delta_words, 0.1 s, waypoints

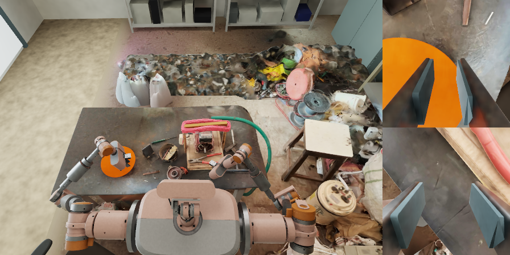R 85 1245 543, -38 91 18, 60 10 79, 41. L -414 1223 590, 20 98 5, 24 0 -97, 20. Camera 1345, -2 82 57, 100 3 0

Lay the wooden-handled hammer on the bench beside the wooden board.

R right 55 down 1 away 16 tipnear 2 cw 4 tipright 4 open 1 L right 0 tipaway 0 close 1
